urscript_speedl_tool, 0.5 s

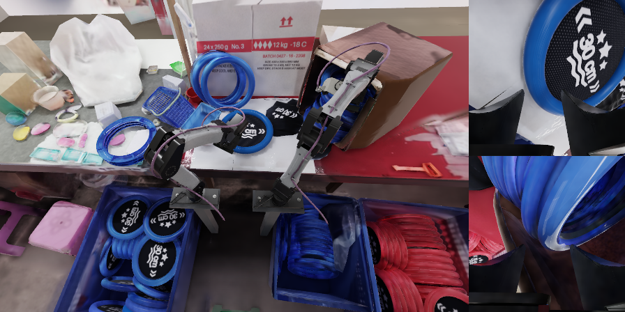R 481 606 618, 26 88 41, 38 -48 79, 68. L -36 795 554, -10 85 53, 48 -42 77, 56. Camera 866, -3 85 52, 100 4 0

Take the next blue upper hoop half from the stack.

speedl(in_tool([0.003, -0.002, 0.034, -0.03, 0.00, 0.01]), a=5) # right
rq_move(54) # right
speedl(in_tool([-0.005, -0.027, 0.054, 0.03, -0.02, 0.02]), a=5) # left
rq_move(90) # left
